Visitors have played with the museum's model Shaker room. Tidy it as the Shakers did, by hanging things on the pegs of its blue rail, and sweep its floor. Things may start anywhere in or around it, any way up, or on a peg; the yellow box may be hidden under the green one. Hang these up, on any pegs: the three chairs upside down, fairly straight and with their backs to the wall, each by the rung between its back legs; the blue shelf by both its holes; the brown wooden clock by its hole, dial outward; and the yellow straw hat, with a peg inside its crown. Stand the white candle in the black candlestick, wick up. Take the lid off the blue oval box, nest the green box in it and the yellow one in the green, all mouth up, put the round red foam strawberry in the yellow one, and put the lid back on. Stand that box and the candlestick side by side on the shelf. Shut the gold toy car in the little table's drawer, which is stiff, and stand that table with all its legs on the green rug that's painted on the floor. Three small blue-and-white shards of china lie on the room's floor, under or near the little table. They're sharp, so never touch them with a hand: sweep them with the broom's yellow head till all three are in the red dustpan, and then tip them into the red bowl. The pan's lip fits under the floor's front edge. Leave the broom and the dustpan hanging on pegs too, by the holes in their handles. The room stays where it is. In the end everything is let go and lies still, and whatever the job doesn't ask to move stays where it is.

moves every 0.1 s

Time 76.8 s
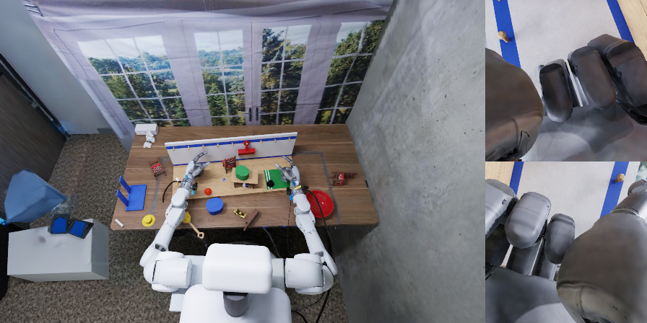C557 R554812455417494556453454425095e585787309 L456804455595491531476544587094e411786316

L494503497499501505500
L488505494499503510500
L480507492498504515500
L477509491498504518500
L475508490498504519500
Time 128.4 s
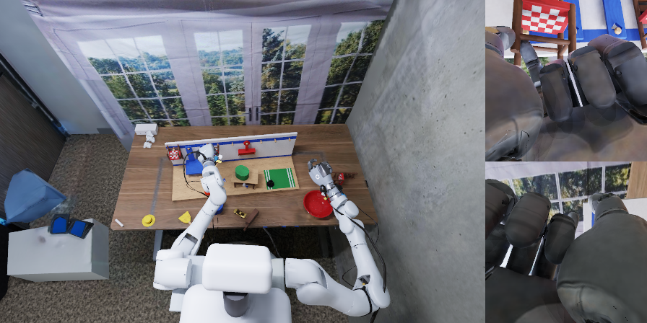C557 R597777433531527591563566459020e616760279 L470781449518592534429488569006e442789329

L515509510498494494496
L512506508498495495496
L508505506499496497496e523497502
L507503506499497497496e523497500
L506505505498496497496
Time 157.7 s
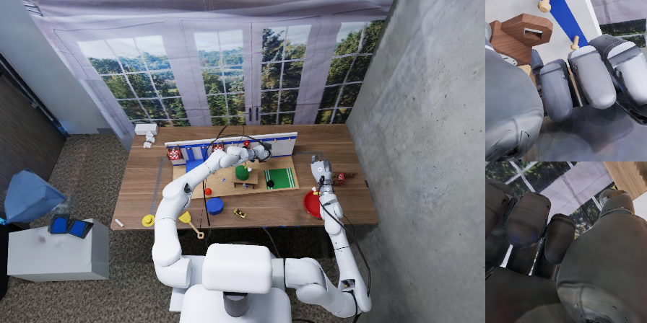C557 R599780433538557572508576435041e606774278 L529801469490550586598489518044e436743368

L501499505505503504490
L501498505505504504490
L500498508508505506490
L500498505505503504490
L501498501
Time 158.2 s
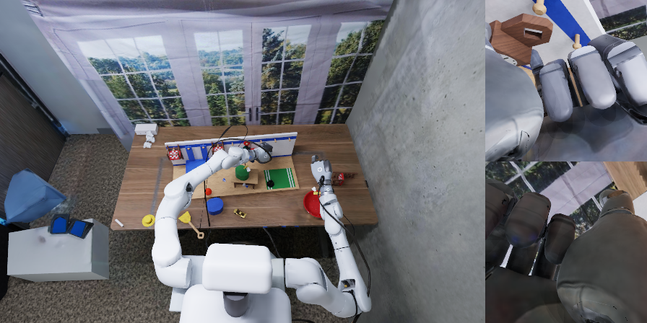C557 R599780433538557572508576435041e606774278 L529801471492541591599495512044e437742369

L501497501
L501498501
L501498500
L501498500
L500498501
L500498501
L500498501
L500497500
L500497500
L500498501
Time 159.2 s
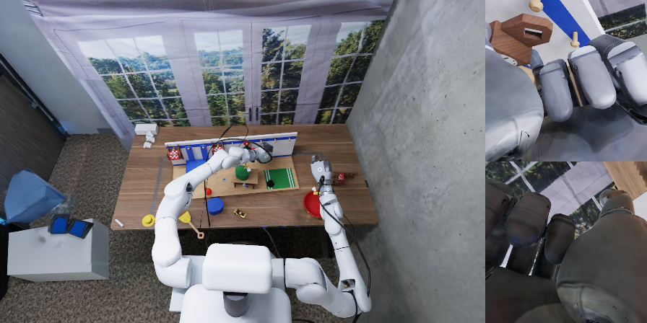C557 R599780433538557572508576435041e606774278 L530801471492542591599495511044e437742369

L498498502
L498498502
L499498501
L499498501
L499498501
L499498501
L499498501
L499499501
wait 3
L499499504
L498499507
L500499508
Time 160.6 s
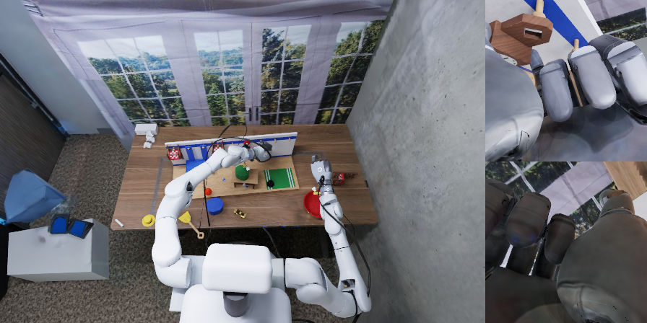C557 R599780433538557572508576435041e606774278 L529801473491542591599495512044e438741369

L502499506
L502499506
L501499506
L501499507
L500499506
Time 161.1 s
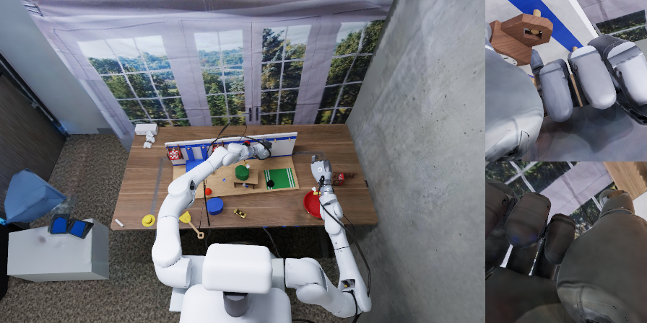C557 R599780433538557572508576435041e606774278 L529801476492542591599494512044e441740369

L500501506
L501503506
L500505506
L500504503
L501501501
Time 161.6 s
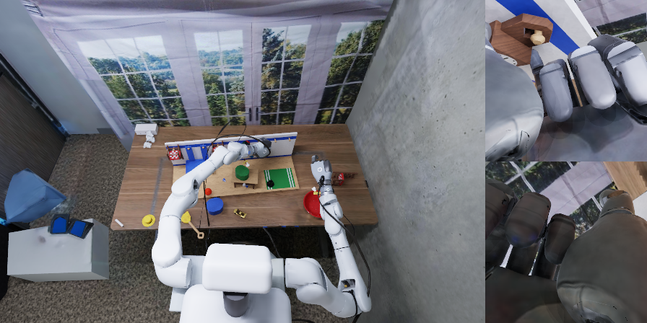C557 R599780433538557572508576435041e606774278 L528802479492541591599494512044e445740370

hold
hold
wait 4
L501501499499500500514
L501501499499499500514
L501500500500499500512
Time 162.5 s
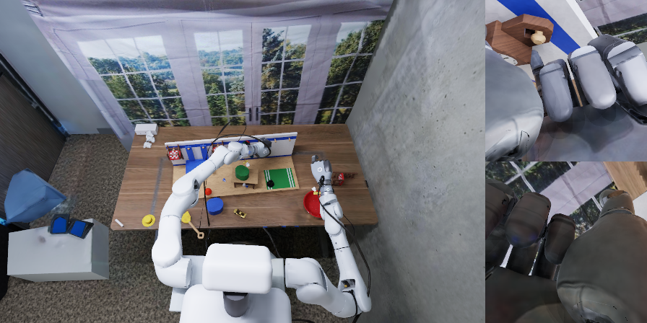C557 R599780433538557572508576435041e606774278 L528802479491542590599495512052e445739370

hold
hold
hold
hold
L500499500500501500514
L500496502500501500514
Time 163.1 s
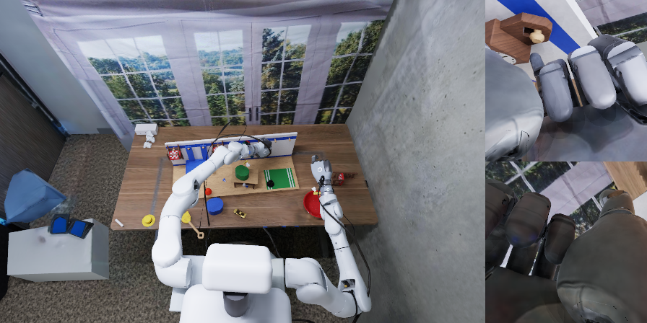C557 R599780433538557572508576435042e606774278 L529802479492542591599495512063e444740370

L500492492500500500506
L502489482
L501489476498497498500
L498490476496493497500
L496492479494489496500
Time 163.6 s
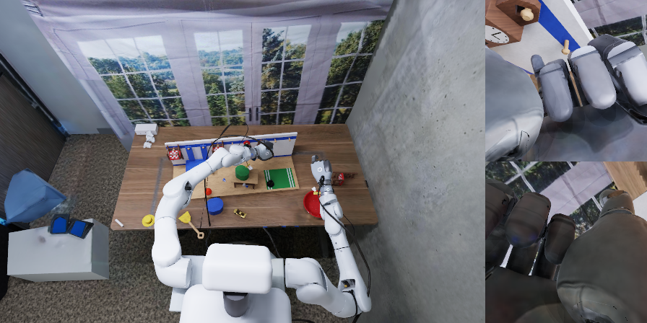C557 R599780433538557572508576435042e606774278 L529796470485545588598493520066e436741369

L495494482492486494500
L491497484491484493500
L488498485491484493500
L484499485491484493500
L481499486492484493500
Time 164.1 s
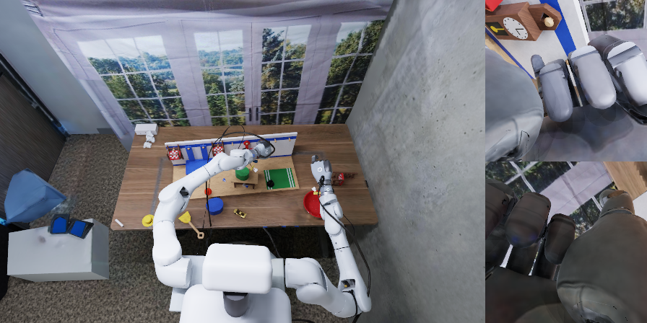C557 R599780433538557572508576435042e606774278 L523794462468561573587488549066e431748366

L478500486492484492500
L476501485491484491500
L472502484491484491500
L470502484491485491500
L468503483492486490500
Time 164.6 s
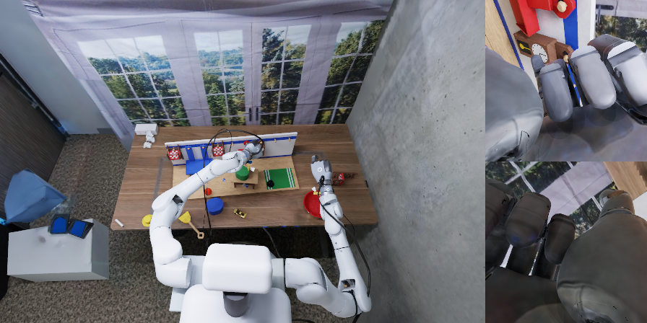C557 R599780433538557572508576435042e606774278 L511794454461577551567485573066e423755360

L466502483492486490500
L476504489495491494500
L476503489496492494500
L471503484494490492500
L471503488495491494500
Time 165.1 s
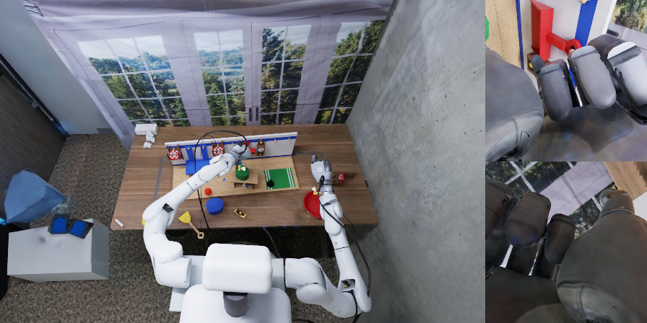C557 R599780433538557572508576435042e606774278 L498794448464586536551486585066e414761352

L471504488495491494500
L469504484495490492500
L466504485495490492500
L466505484495491493500
L465505483495492493500
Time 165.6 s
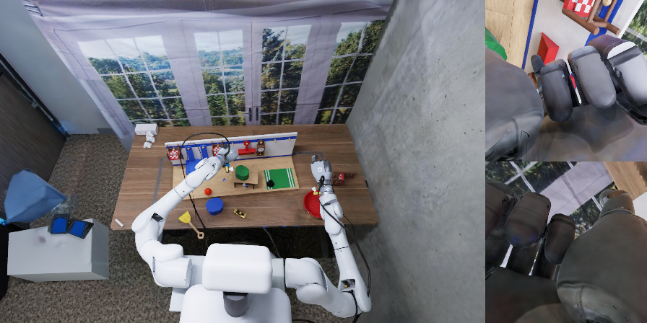C557 R599780433538557572508576435042e606774278 L483795441472593522535488593066e404764343

L463505482495491493500
L473504489497494496500
L475505489497495496500
L471505485497494494500
L463506484496492494500
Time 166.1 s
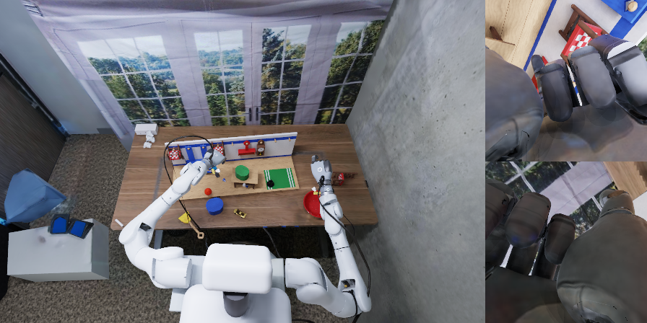C557 R599780433538557572508576435042e606774278 L469796434481597513523491597066e394763332

L473506488497494497500
L473506488498495497500
L471506484497494495500
L462508483496493496500
L474506488497495498500
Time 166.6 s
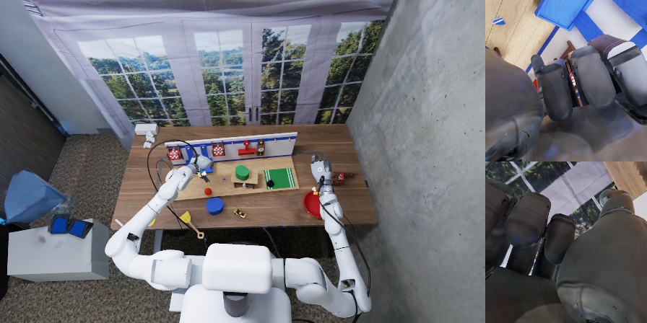C557 R599780433538557572508576435042e606774278 L455799428488599506512495599066e386760320

L473507488497495498500
L471508485497495496500
L463510484497494497500
L473509488497496498500
L473509488497497498496
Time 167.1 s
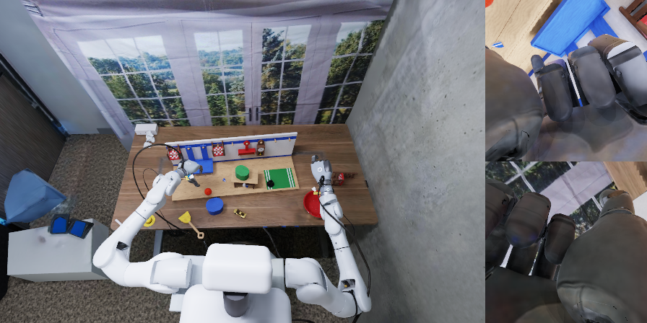C557 R599780433538557572508576435042e606774278 L443801422494600501504500600066e380756309

L470509486497496497500
L463511484497494498500e496498472
L474510487498496499500e499503480
L476510486498497498500
L472510484498497497500
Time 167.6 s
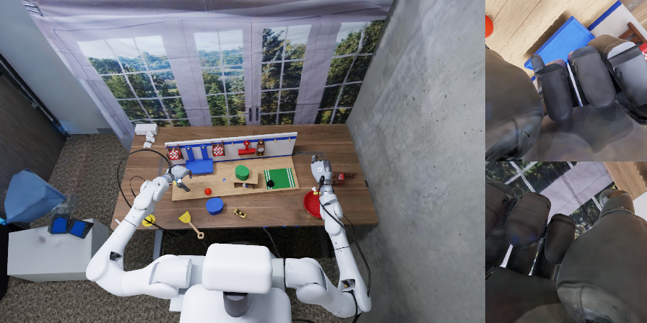C557 R599780433538557572508576435042e606774278 L429805416498600497498503600064e378755298

L466511483497495497500
L476509487498496497500
L477508486499497497500
L473509483499497497500
L467511481499495497500
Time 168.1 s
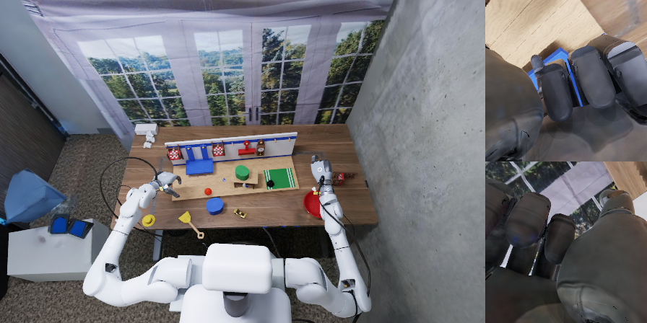C557 R599780433538557572508576435042e606774278 L415809409503600495493505600064e378757288

L477508487499496498500
L477509486499497498500
L473509483500497498500
L467511480500495497500
L477508486500496498500
